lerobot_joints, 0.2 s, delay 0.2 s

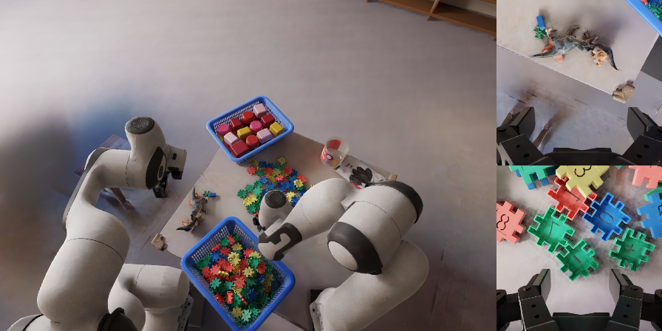R joints 32 8 11 -161 -2 168 31, 266 -54 29, -1 1 -100, -53 -85 0, 56. L joints 0 -41 -1 -153 1 113 46, 333 306 309, 2 2 -100, -100 4 -2, 85. Camera -119 24 1217, 51 1 -86, 4 -100 1
{"right_j1.pos": 31.9, "right_j2.pos": 7.6, "right_j3.pos": 10.6, "right_j4.pos": -160.9, "right_j5.pos": -2.1, "right_j6.pos": 168.3, "right_j7.pos": 31.2, "right_grip.pos": 65, "left_j1.pos": -0.4, "left_j2.pos": -41.1, "left_j3.pos": -0.5, "left_j4.pos": -153.2, "left_j5.pos": 0.5, "left_j6.pos": 113.0, "left_j7.pos": 46.1, "left_grip.pos": 100}

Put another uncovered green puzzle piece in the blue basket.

{"right_j1.pos": 32.9, "right_j2.pos": 8.1, "right_j3.pos": 8.9, "right_j4.pos": -160.4, "right_j5.pos": -5.9, "right_j6.pos": 168.5, "right_j7.pos": 34.7, "right_grip.pos": 66, "left_j1.pos": -0.4, "left_j2.pos": -41.1, "left_j3.pos": -0.5, "left_j4.pos": -153.2, "left_j5.pos": 0.5, "left_j6.pos": 113.0, "left_j7.pos": 46.1, "left_grip.pos": 100}
